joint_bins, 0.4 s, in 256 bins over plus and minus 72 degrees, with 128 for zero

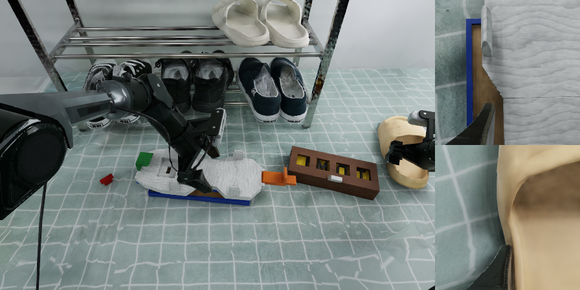R joints -17 111 -60 14 12 -13, 421 -433 24, 48 -15 -86, -30 -95 0, 84. L joints -16 119 -89 -39 63 97, 372 49 61, -9 -50 -86, -98 17 1, 94. Camera 2 35 527, 69 0 -72, -1 -100 0

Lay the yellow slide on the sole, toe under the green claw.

127 121 126 124 138 130 160 130 124 124 130 134 122 251
